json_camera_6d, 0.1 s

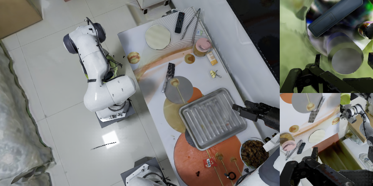R 408 46 755, -54 -33 77, -84 14 -53, 88. L -320 -234 1610, 0 21 98, -100 4 -1, 82. Camera 1194, 0 -21 -98
{"right": {"position": [0.408, 0.046, 0.755], "rotation": [-0.063, 0.934, 0.350, -0.838, 0.141, -0.527], "gripper": 0.088}, "left": {"position": [-0.320, -0.234, 1.610], "rotation": [0.039, 0.978, -0.207, -0.999, 0.038, -0.010], "gripper": 0.082}}

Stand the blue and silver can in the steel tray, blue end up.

{"right": {"position": [0.408, 0.046, 0.755], "rotation": [-0.062, 0.934, 0.351, -0.838, 0.142, -0.528], "gripper": 0.088}, "left": {"position": [-0.320, -0.232, 1.620], "rotation": [0.041, 0.978, -0.207, -0.999, 0.040, -0.009], "gripper": 0.082}}
